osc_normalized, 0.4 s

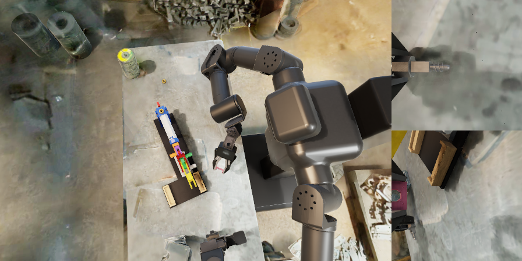R 234 52 149, 32 62 -72, -86 50 5, 35. L 290 352 35, -11 -2 -99, -16 99 0, 26. Camera 364 209 1220, -4 -31 -95, -99 12 0

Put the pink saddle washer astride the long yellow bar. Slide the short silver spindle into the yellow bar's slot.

[0.154, -0.007, 0.228, 0.056, 0.513, -0.348, 1.00, 0.048, -0.190, 0.464, -0.265, 0.158, 0.310, 1.00]
